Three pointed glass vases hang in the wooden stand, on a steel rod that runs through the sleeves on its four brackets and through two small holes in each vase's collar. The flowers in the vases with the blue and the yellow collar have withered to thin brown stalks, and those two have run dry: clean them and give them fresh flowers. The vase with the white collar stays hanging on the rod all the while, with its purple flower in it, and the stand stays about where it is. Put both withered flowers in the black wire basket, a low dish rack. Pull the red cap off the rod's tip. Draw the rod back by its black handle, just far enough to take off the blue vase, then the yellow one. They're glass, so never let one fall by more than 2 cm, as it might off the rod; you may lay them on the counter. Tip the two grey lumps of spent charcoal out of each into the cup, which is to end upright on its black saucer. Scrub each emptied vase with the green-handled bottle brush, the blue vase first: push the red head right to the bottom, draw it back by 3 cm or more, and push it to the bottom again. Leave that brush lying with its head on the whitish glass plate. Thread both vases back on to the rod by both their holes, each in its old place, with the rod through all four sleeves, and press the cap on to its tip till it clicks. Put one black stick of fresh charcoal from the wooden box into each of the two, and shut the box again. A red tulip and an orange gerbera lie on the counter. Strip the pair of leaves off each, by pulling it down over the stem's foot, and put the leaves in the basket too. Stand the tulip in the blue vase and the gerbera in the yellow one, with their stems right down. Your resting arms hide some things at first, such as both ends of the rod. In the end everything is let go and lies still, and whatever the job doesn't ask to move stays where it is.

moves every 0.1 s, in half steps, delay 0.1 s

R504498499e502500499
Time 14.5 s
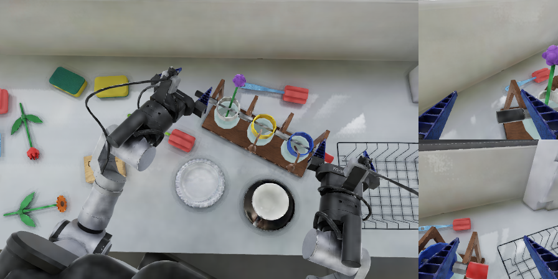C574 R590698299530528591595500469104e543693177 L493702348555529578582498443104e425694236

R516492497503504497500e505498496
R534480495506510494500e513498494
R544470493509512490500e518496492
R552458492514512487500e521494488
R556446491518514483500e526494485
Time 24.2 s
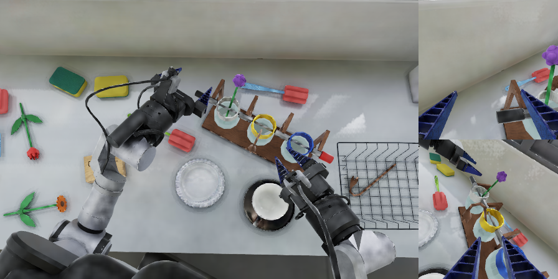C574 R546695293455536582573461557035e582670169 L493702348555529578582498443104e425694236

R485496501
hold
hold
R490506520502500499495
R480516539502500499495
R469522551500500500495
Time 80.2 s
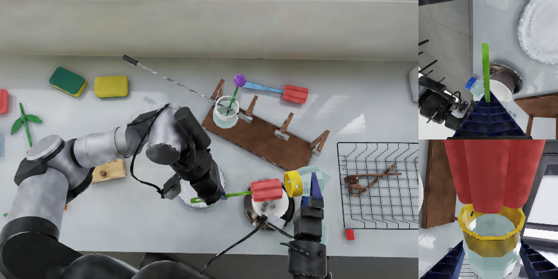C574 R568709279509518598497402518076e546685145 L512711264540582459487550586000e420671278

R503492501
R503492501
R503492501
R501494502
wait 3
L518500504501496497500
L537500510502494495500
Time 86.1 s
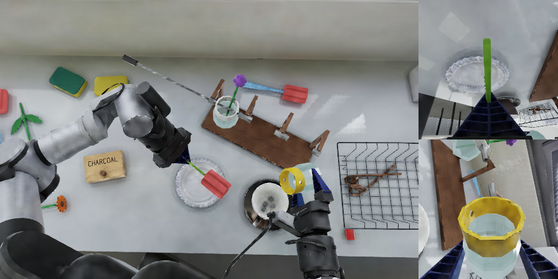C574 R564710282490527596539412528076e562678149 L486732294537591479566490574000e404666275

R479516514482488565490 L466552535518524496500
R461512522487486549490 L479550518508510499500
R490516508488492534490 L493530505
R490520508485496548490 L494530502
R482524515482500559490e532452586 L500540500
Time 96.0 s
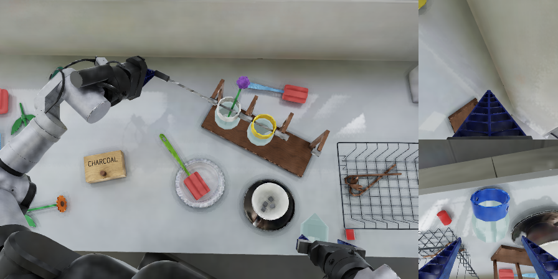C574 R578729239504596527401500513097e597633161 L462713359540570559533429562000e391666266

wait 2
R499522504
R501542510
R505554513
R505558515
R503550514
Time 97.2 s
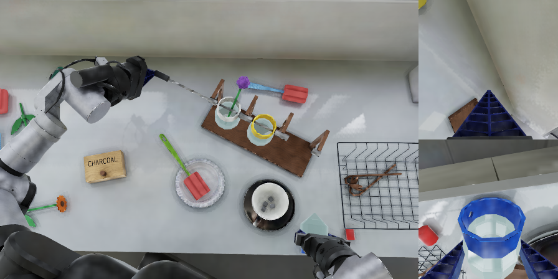C574 R578744243503597525401500513076e595646165 L462713359540570559533429562000e391666266

R501500502500502500460
R501500502500502500460
hold
hold
R501470502
R501438502
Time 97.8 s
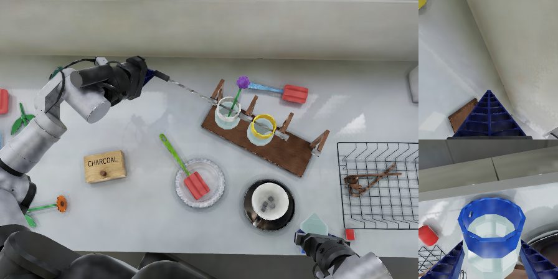C574 R578744243503597525401500514076e595645165 L462713359540570559533429562000e391666266

R497420522506522517490
R487422536509546537490
R490440544511554543490
R492460545511556543490
R490472539508558546490
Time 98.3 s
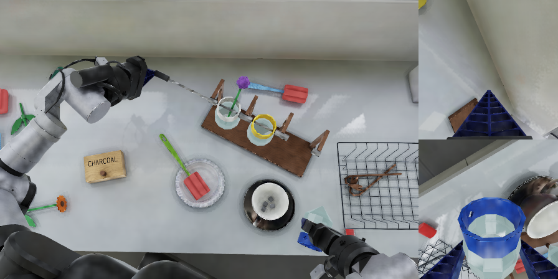C574 R574727249485594531415472545076e597637163 L462713359540570559533429562000e391666266

R491470541508558546490
R489472542508558548490
R485476543508556548490
R485482543509556550490
R486484545509554550490
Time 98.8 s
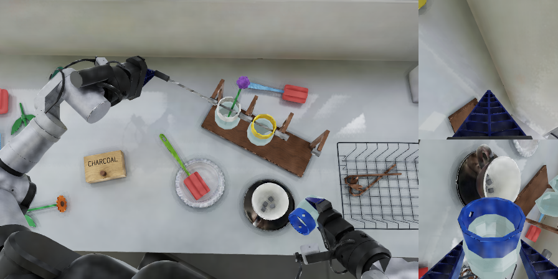C574 R570721260467580550470441575076e595640160 L462713359540570559533429562000e391666266

R485488543508554552490
R484490546508554554490
R486494545508552554490
R484496546508552554490
R484498546508552554490
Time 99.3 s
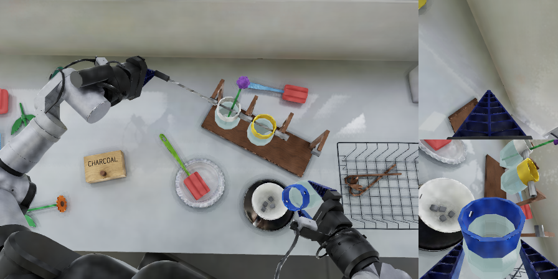C574 R565718272463557574540438568076e590652157 L462713359540570559533429562000e391666266

R482502544508550554490e450580490
R482504544509548556490e426600488
R485500548511550556490
R489502548511552556490
R487502547511552557490
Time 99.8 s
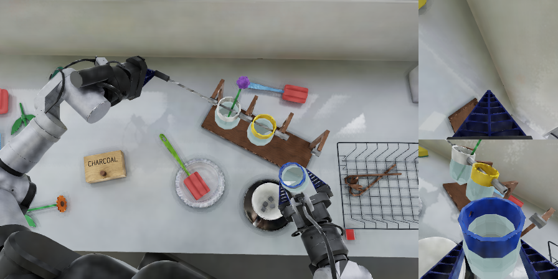C574 R559719284478535591590470532076e572675156 L462713359540570559533429562000e391666266

R499508551508542546490
R511512556506532536490
R525512555504518518490
R528512550501506504490
R521504529
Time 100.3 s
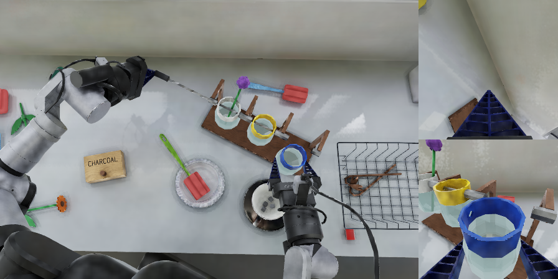C574 R560723297496526596600500504076e549690164 L462713359540570559533429562000e391666266

R508498510
hold
R503496501
R501494502
R501496502
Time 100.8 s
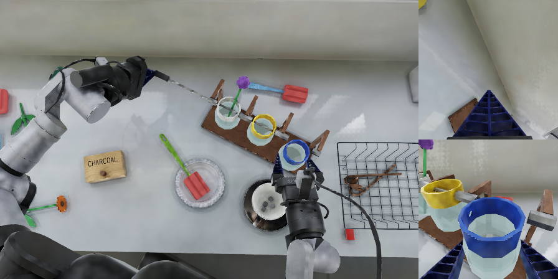C574 R562724300496526596600500504076e550690168 L462713359540570559533429562000e391666266

R501496502
R503496501
R503496501
R503496501
R503496501
R503496501
R503496501
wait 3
R505496513
R511496526502502499490
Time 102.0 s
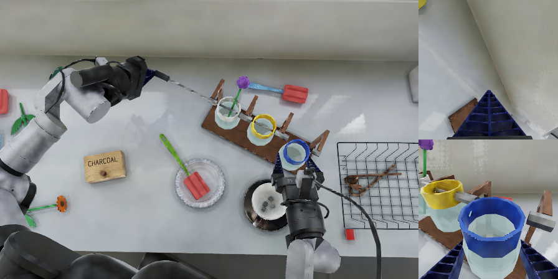C574 R562723300496526597600500504076e551690168 L462713359540570559533429562000e391666266

R514498529
R513500525
R509500514
R504500505
hold
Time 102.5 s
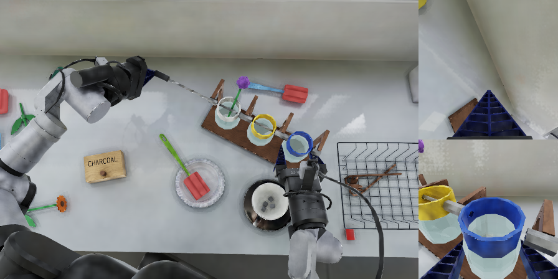C574 R564723306497525597600499503076e552690173 L462713359540570559533429562000e391666266

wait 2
R502502499 L516500492
L531500485
L545500478
Re510496499 L549498477
Re512496498 L551496476
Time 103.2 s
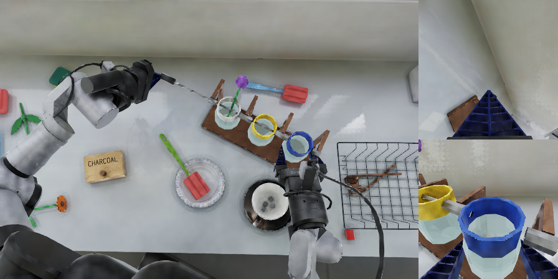C574 R564723306497525597600500503076e552690173 L467714355539571559533430563000e394668266

L551496476
L551494476
L551496476
L551496476
L551496476
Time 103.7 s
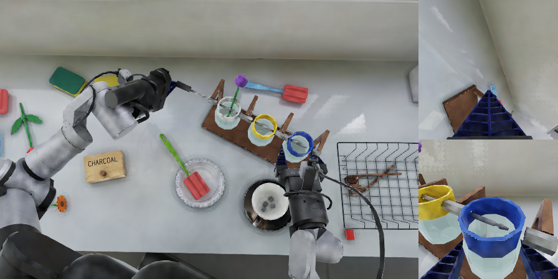C574 R565723306497525597600500503076e554690173 L479714349539571559533430563000e400673267

L551494476
L551496476
L545496478
L540496480e532518495
L524496490e521514495
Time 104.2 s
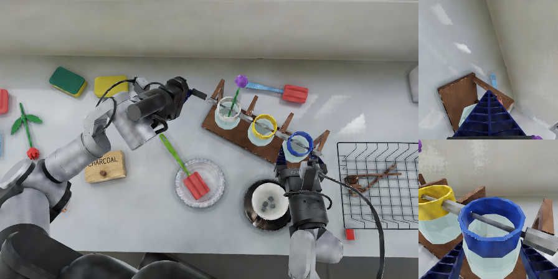C574 R564723306497525597600500503076e554690173 L490714343539571559533430563000e406677267

L512494498
L503494503
L503494503
L503494503
L503494503
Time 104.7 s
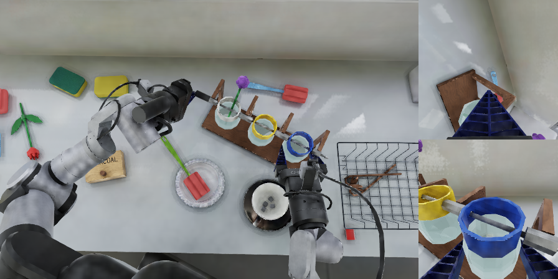C574 R564723306497525597600500503076e554690173 L492714342539571559533430563000e409678266

L503494503
L503496501
hold
hold
R500500500500498500523
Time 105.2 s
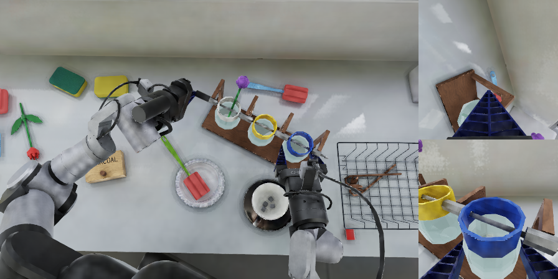C574 R564723306497525597600500503076e554690173 L492714342539571559533429563000e409678266

R500500500500498500523
R502502499499500498519
R499508496
R500500470
R501492442
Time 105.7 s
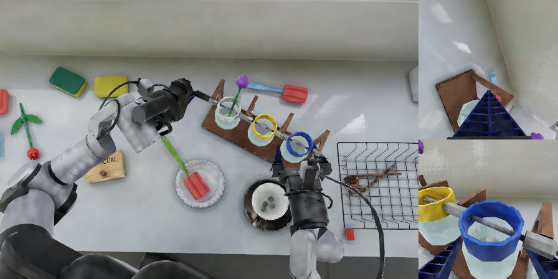C574 R564722305497524597600499504098e555689171 L492714342539571559533429562000e409678266

R513488409494500502500
R520484387492500501500
R537490394482502498482
R546498408475500500482
R555492415476500498470
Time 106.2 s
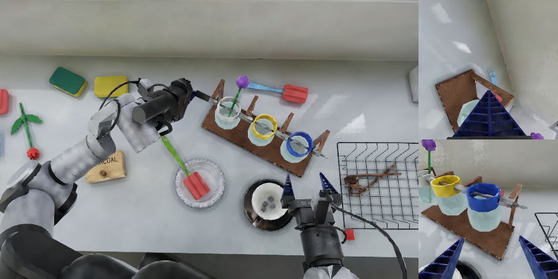C574 R568719284497531595600500504090e556685153 L492714342539571559533429562000e409678266

R555496413474502498478e528456448
R552498412474502498476
R555498409474500498486
R563502400470500498493
R571506393465500497500
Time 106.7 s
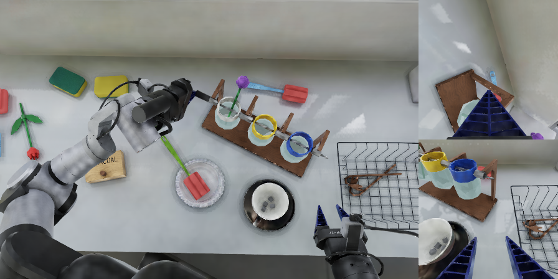C574 R583717259497554584600500504047e566670139 L492714342539571559533429562000e409678266

R575522393466502499500
R581536398467502497500
R579566422472502499500
R573588449477502500500
R552582472484502501500
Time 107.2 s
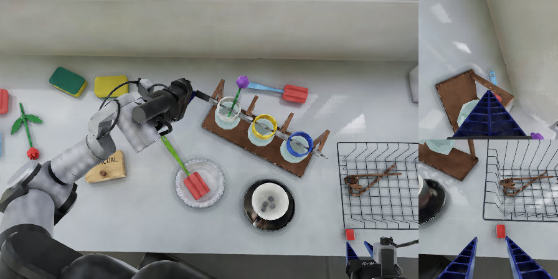C574 R602727237498575566600499504047e575656134 L492714342539571559533429562000e409678266

R535562484490502501500
R516534490
R502514495
R499504498
R499506496
